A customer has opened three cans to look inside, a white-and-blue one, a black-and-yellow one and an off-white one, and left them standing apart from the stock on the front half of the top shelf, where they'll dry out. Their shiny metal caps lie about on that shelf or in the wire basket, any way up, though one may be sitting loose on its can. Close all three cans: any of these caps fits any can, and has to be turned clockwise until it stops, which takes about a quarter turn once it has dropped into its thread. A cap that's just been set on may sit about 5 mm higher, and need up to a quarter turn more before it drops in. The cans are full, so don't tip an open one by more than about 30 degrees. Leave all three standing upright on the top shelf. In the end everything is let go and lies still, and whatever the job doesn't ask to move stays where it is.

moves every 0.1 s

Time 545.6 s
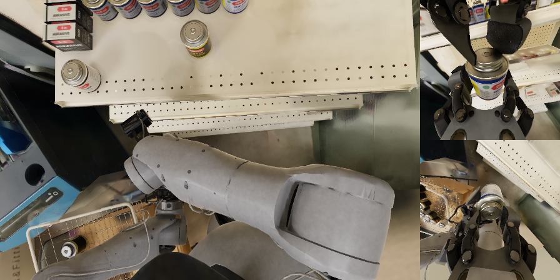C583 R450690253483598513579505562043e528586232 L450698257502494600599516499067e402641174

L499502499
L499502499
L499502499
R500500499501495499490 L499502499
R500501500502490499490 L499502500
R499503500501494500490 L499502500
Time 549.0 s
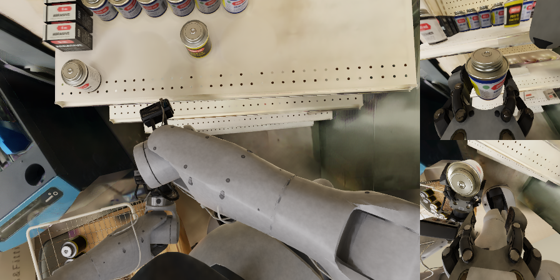C583 R465675252490599506589506544067e542584224 L445686262500497600599511500067e402629170

R508496501 L493471509
R507496500500499499500 L493471510501499498490
R509495499499499498500 L492470513499499497490
R509494499 L491461516501499497490e508473488
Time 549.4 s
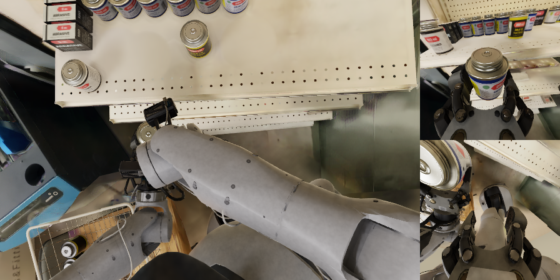C583 R468673252493600506589504546067e543584222 L442676267499499600600507501067e403620165

R506495500499499499500 L493471512
R506494499e501500493 L493474515501498499490
R507493498499498498500e501500492 L491475521499498498490
R508491499499498498500 L490466526501498498490
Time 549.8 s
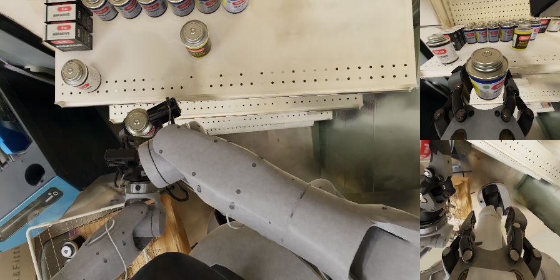C583 R471671252495600504588502547067e544584220 L438667274496500600600504504067e406614163

R504493499 L492475517
R504493499499499499500 L493483521501499499490
R507493498499498498500 L491488529499498498490
R507491499499498498500 L489484535
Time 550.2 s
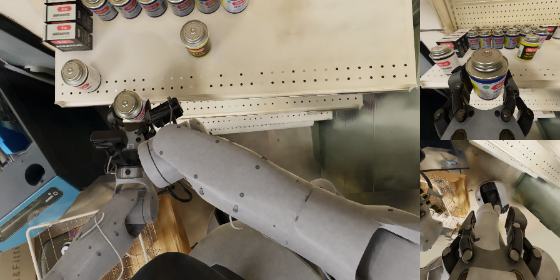C583 R474669251499600503587500549067e546584220 L434661283494501600600502506067e408612165

R504493499 L494488524500499499490
R504493499499498499500 L493494524500498499490e502508510
R507492498499497498500 L492498531499498498490e503512516
R507492499 L491498534
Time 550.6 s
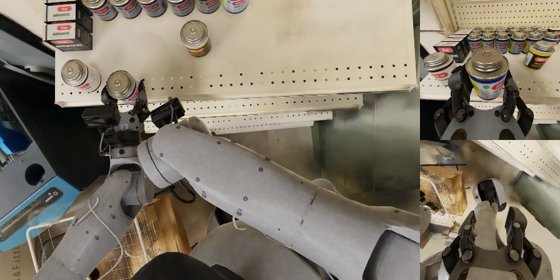C583 R477667251501600502586498552067e547584220 L430659295492503600600500508067e410615170

R504493499499499500500 L494497525500499499490
R502496499 L496505517
R500498500 L497511513
L497514510
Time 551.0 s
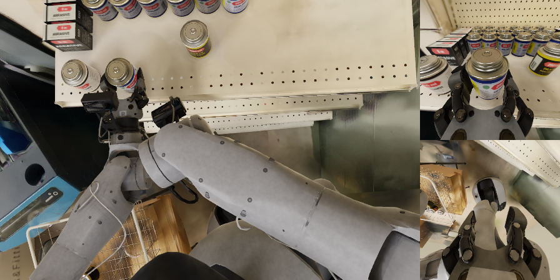C583 R478666251502600501585498552067e548584219 L428662301491503600600499509067e411618175

L497510508500499499490
L498507507
L499506506
L499504505
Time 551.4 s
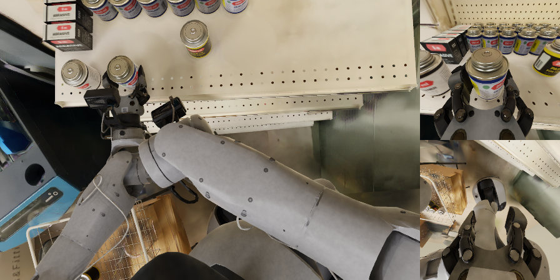C583 R478665251501600501585498552067e548584219 L428665304490503599600498510067e412621177

L498504504
L498503504
L499503504
Re502500505 L499503504
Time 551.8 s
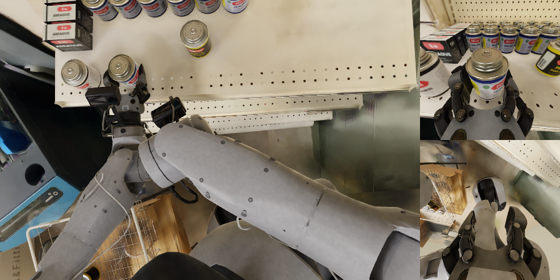C583 R478665251501600501585498552067e548584220 L427667305490503599599498510067e412623179

Re502500505 L499502502
hold
hold
hold
hold
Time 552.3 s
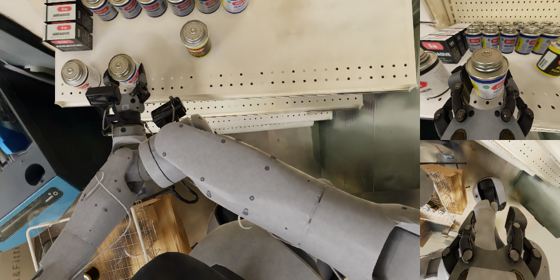C583 R478665251501600501585499552067e549584220 L427667306490503599600498510067e412623179

L500500500500500500529
L500500500500500500529
L500500500500500500525
L500501500499500500507
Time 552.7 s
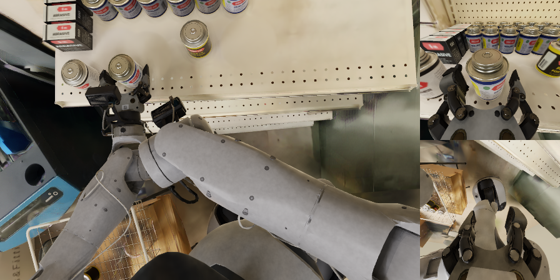C583 R478665251501600501585498552067e549584221 L427667306490503599600498510094e412623179

hold
hold
hold
L501499490
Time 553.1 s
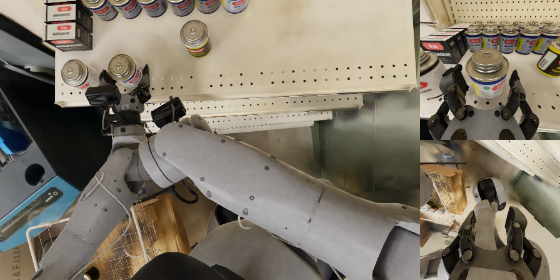C583 R478665251501600501585498552067e549584221 L427667306490503599600498510094e412623179

L502498479
L502497470
L502497470
L501498473
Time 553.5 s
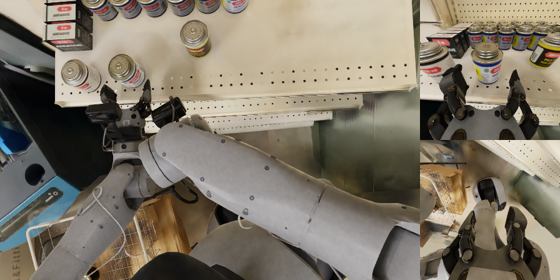C583 R478665251501600501585498552067e549584221 L429666295491503600600498509094e409619172

L500499484
L500500487
L500499486
L499499486
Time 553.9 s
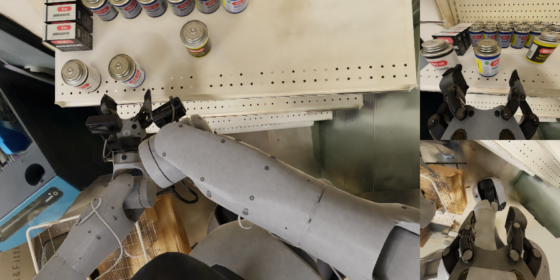C583 R478665251501600501585498552067e549584221 L429666289491503600600498509094e407617168

L499499489
L499500491
L499500492e495502495
L499500493e495503495
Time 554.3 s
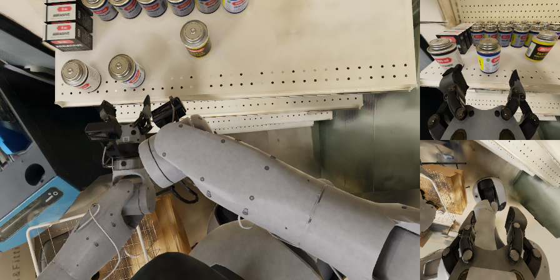C583 R478665251501600501585498552067e549584221 L429665286490503599600498510094e406617166

L501500494
L502501494
L501500494
L500499496
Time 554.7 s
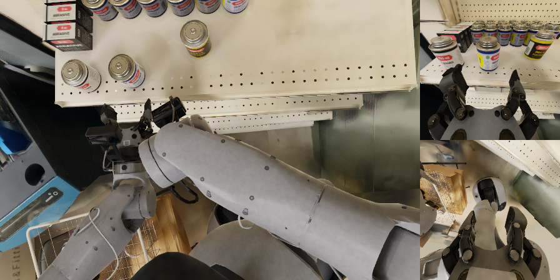C583 R478665251501600501585498552067e549584221 L430666284490504599600498510094e405617164

hold
hold
hold
hold
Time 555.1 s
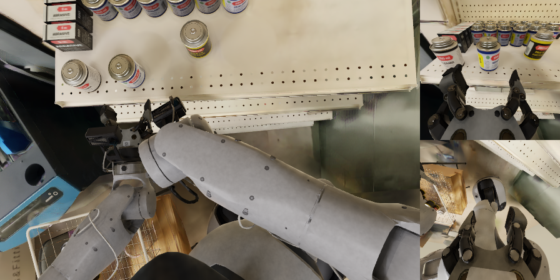C583 R478665251501600501585498552067e549584221 L430665283490504599600498510094e405617164

hold
hold
hold
hold
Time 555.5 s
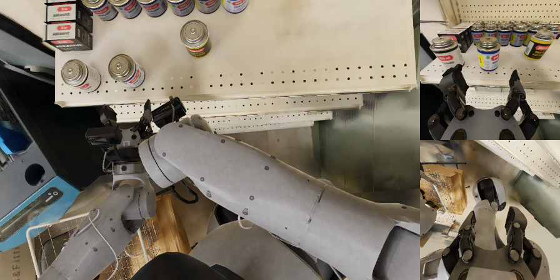C583 R478665251501600501585498552067e549584221 L429665283490504599600498510094e405617164

hold
hold
hold
hold
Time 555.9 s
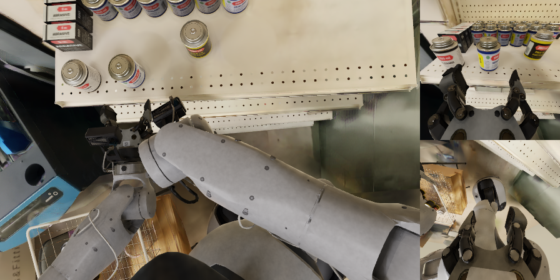C583 R478665251501600501585498552067e549584221 L429665283490504599600498510094e405617164

done
